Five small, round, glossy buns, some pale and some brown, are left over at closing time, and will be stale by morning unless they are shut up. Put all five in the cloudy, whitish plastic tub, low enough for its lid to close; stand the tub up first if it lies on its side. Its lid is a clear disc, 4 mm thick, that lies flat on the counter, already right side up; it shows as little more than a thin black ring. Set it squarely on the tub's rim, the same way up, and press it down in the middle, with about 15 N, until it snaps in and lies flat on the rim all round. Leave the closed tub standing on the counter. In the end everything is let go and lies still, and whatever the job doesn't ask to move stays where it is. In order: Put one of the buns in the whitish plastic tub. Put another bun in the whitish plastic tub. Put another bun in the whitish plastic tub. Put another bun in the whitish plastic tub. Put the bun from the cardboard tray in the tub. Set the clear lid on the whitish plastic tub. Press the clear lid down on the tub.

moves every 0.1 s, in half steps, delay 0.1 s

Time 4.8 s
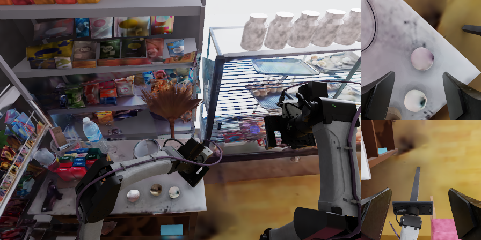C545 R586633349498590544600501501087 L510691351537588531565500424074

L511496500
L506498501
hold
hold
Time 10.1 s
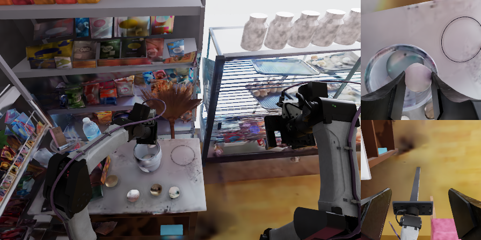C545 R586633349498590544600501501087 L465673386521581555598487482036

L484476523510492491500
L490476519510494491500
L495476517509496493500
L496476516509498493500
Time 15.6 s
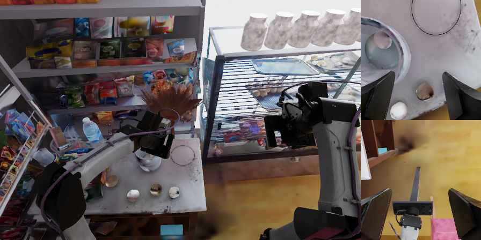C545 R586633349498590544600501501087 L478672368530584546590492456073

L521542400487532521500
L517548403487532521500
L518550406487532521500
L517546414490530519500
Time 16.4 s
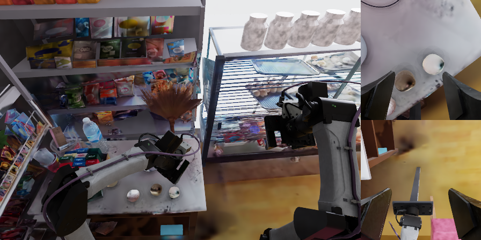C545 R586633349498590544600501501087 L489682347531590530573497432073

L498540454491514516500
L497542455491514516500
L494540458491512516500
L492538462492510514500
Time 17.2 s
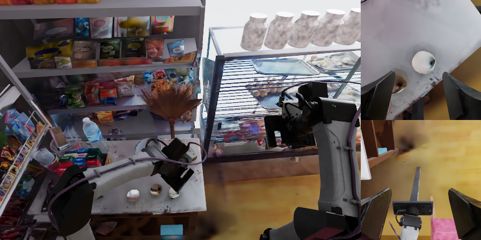C545 R586633349498590544600501501087 L492687342530592525567498426073

L488526471495506511500
L487524475495506511500
L486524477495504511500
L486522477495504511500
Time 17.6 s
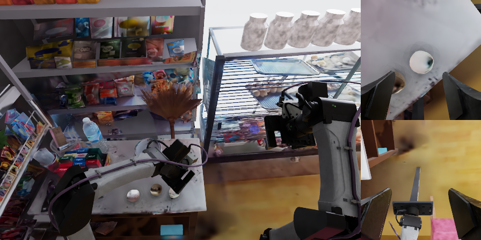C545 R586633349498590544600501501087 L492687341530592525567498426073

L486524477495504511500
L487520479496504509500
L488514488497502507500
L489506495
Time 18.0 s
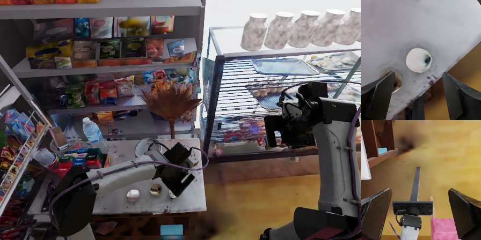C545 R586633349498590544600501501087 L492690338527594522565499424073

L493502497
L493500497
L494500498
L495500496
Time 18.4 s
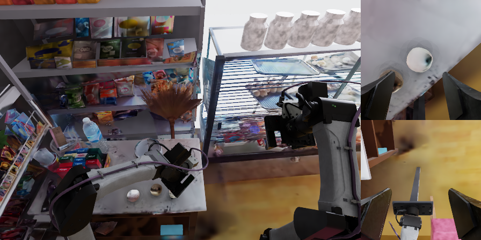C545 R586633349498590544600501501087 L491690338527594523565500424073

L495500496
L497500497
hold
hold
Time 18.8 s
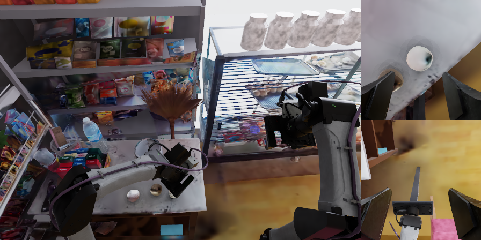C545 R586633349498590544600501501087 L491690338526594522565500424073

hold
L507528505501500498500
L515556511504500495500
L515556511
L517550512504500495500
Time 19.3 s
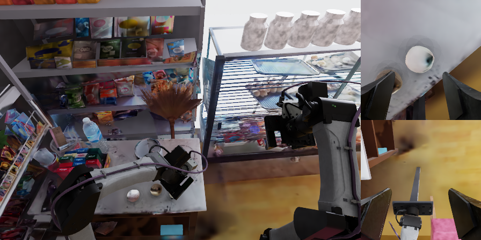C545 R586633349498590544600501501087 L489695337524595520565500424073

L520536515505500493500
L520522515506500492500
L517514512505500493500
L517504512506500492500
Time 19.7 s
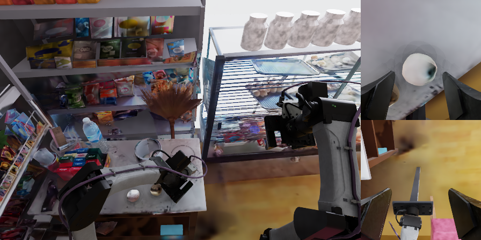C545 R586633349498590544600501501087 L489702337522596519565500424073

L519498512506500492500
L517498512505500493500
L515498511505500493500
L514498508505500493500
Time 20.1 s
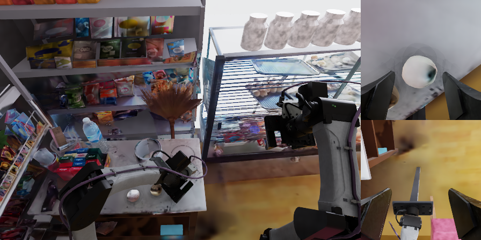C545 R586633349498590544600501501087 L490702337524595520565500424073

L510498507
L506500502501500498464
L502500501500500500464
L501500498500500500478
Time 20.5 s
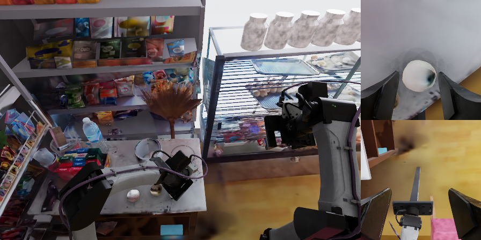C545 R586633349498590544600501501087 L491702338526594522565500424042

L500500500500500500495
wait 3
L486464498498502506507
L469426496496504509500
L453390523501510513500
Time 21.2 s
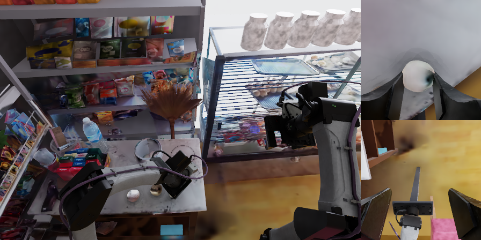C545 R586633349498590544600501501087 L491701338525595521565500424041

L441364551506514511500
L430350572511516511500
L418350576509516515500
L415358568508518517500
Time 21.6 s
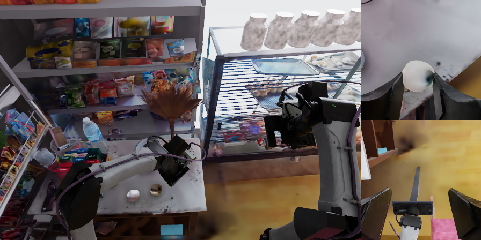C545 R586633349498590544600501501087 L486683349523594524560506420041

L414364563507520518500
L412412558505518519500
L414460559502516520500
L417498558499514523500
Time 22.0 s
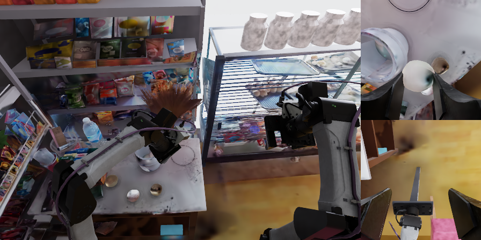C545 R586633349498590544600501501087 L478665361523592531555514418041

L436506542497512518500
L442502549501510513500
L442496554504510510500
L439498561505508509500
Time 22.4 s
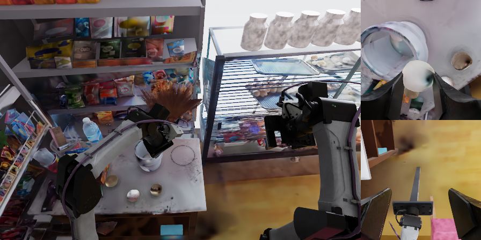C545 R586633349498590544600501501087 L470668369516594529550517415041

L445500557505508509500
L455500548506508507500
L464494543507508505500
L469490541507506503500
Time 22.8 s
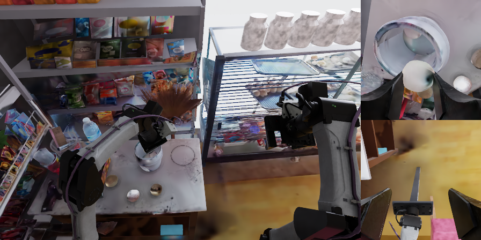C545 R586633349498590544600501501087 L463671376513595528547519414041

L474488541508504501500
L475488537508502501500
L479488534506502501500
L480488533506500501500
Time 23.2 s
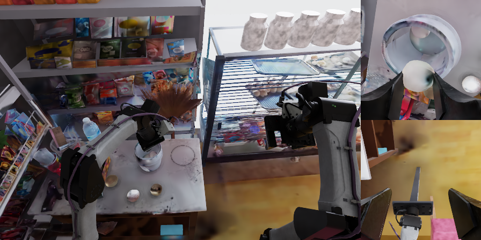C545 R586633349498590544600501501087 L460672379512595529544521413041

L480488533506500501500
L477488529506500501500
L480488526506500501500
L484486523506500501500
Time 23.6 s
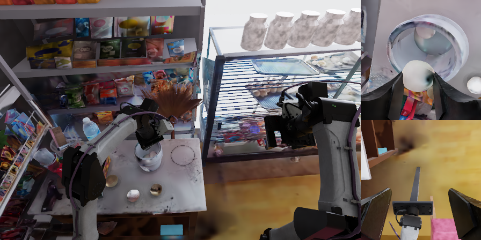C545 R586633349498590544600501501087 L458673381512595529543522412041

L487484521507498499500
L490484519507498499500
L488484519505498498500
L488484517
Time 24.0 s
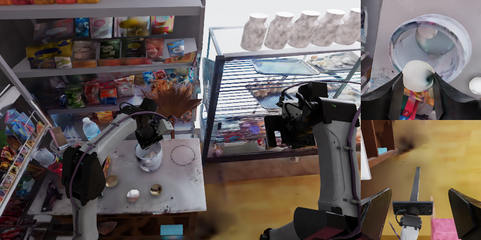C545 R586633349498590544600501501087 L458673382512595530543522412041

L489486515
L493494506
hold
hold
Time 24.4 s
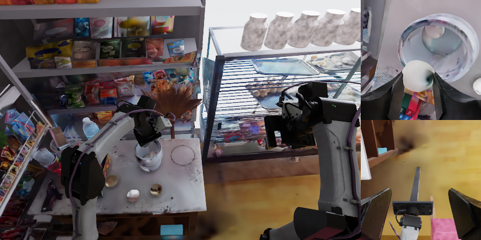C545 R586633349498590544600501501087 L456671384512594532544524414041

hold
L502530505503500499500
L503558514505500498500
L500584511
L498586506
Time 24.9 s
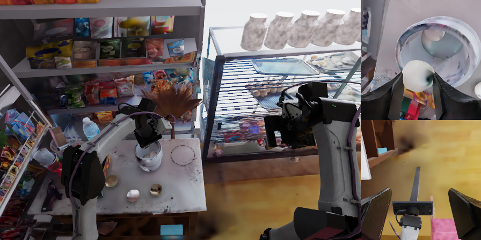C545 R586633349498590544600501501087 L456676385512594532544524413041

L498568506503500499500
L498548504
L500526504
L498520499
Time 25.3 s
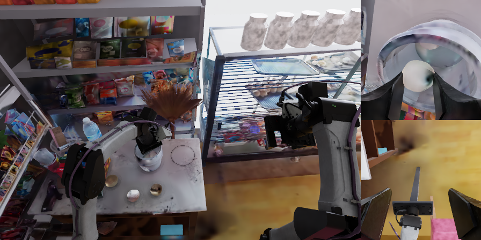C545 R586633349498590544600501501087 L456686384511594531544523413041

L498508499
hold
L499504497
L498504495
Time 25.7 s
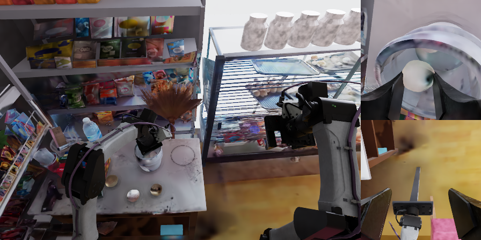C545 R586633349498590544600501501087 L456688385512594532544524413041

L499500497500500500514
L498494499500500500514
L500492500500500500510
L500492500
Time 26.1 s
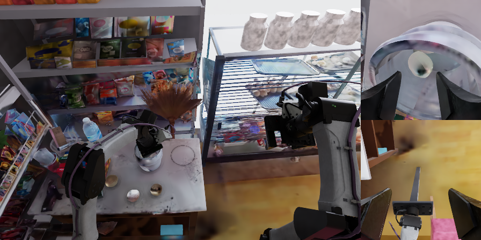C545 R586633349498590544600501501087 L456689384512594531544524413054

L500492500
L500492500
L497464492497500501500
L496434485493498501500
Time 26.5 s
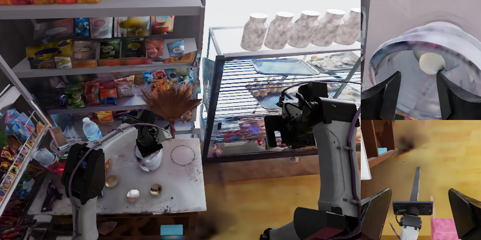C545 R586633349498590544600501501087 L456689384512594531544524413054

L501400472494494498506
L505382457496490494506
L514406426494484489516
L525428406494478482513
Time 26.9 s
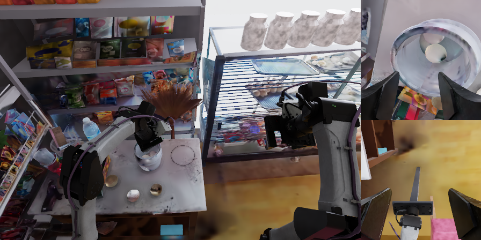C545 R586633349498590544600501501087 L456675384513593534546525415062

L534452399495476481508
L543480390492478479508
L544494391490478478507
L544498401492478477505
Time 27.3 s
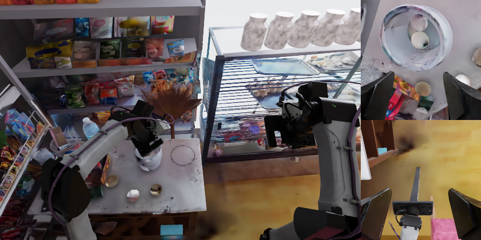C545 R586633349498590544600501501087 L459666369516592535557520420079

L543518418496478474500
L546540433501476472500
L544558443501478472500
L546562448501478472500
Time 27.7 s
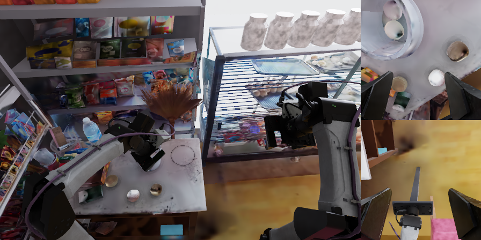C545 R586633349498590544600501501087 L462672355520592534566513426079

L547556455504478471500
L546548459505480472500
L543534470507484475500
L540526478505486478500
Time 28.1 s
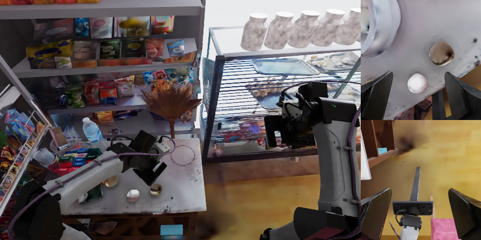C545 R586633349498590544600501501087 L464682347524590535573508432079

L536522483504488480500
L530520480503490484500
L526518479502492486500
L523514482503494488500
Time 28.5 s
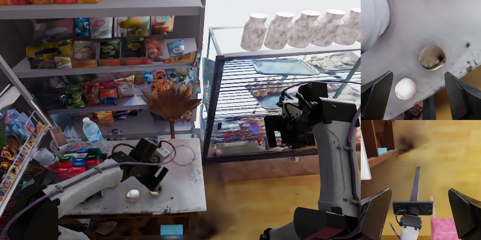C545 R586633349498590544600501501087 L466686344526589537576504436079

L522512483503496488500
L520512484502496490500
L520512484502496490500
L520512484502496490500
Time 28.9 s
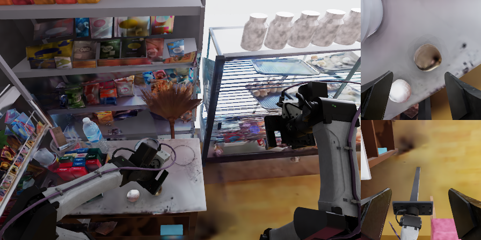C545 R586633349498590544600501501087 L467688342528588538578502437079

L516508487501496492500
L517502492503498493500
L516500494503498493500
L514500493502500494500
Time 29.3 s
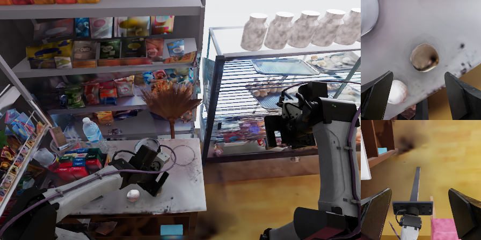C545 R586633349498590544600501501087 L468689341529588538578501438079

L514502493
L514502493
L511502494
L506500496
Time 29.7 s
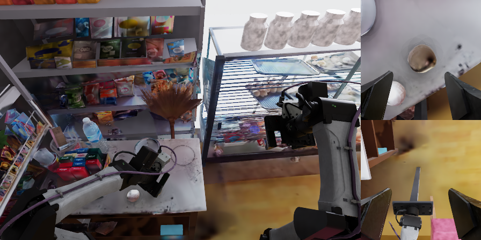C545 R586633349498590544600501501087 L469690340530587538578500438079

hold
hold
hold
hold
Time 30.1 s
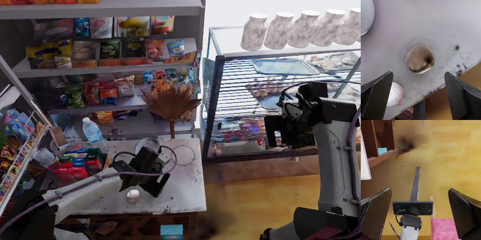C545 R586633349498590544600501501087 L470689340531587539579500438079

hold
L509528510501500498500
L520554519504500495500
L520552519
L512558512499500502500
L508554508497500503500
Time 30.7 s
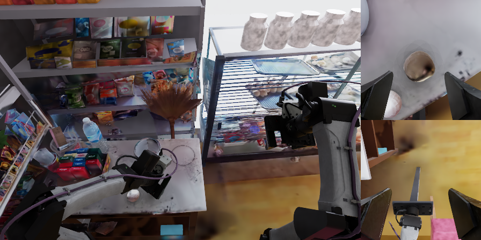C545 R586633349498590544600501501087 L471696342532586540578500438079

L505542504
L499532502
L501518503
L501514503
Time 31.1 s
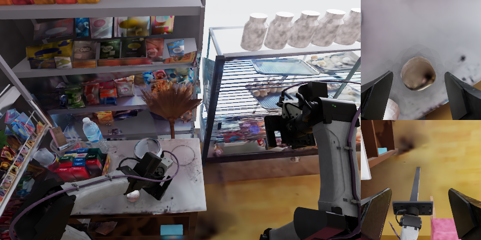C545 R586633349498590544600501501087 L472699342532586540578500438079

L499516502
L498516499
L498514499
L498508499
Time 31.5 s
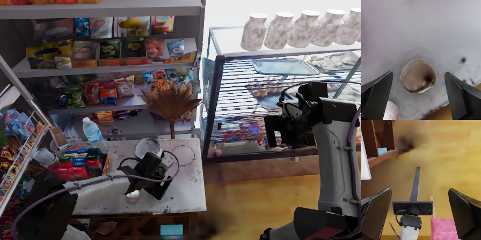C545 R586633349498590544600501501087 L472700342531587539578500438079

L500504500500500500461
L499500502500500500461
L499500502500500500476
hold
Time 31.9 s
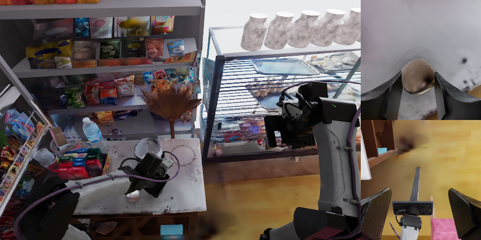C545 R586633349498590544600501501087 L472701342531587539578500438045

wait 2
L498500499500500500506
L489470495498500504500
L479438489495500507500
L474402515501498507500
L477372544509498504500
L473362569516496503500
